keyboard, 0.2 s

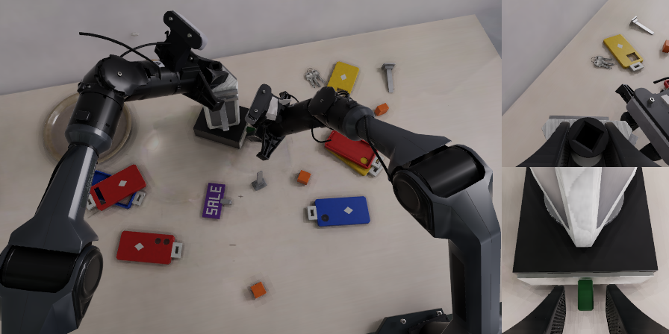R 5 739 395, -61 76 20, 33 1 94, 28. L -66 554 418, 61 59 53, 66 1 -75, 24. Camera 764, 0 92 38, 100 0 0

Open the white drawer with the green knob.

R> a1 x28 L> x24
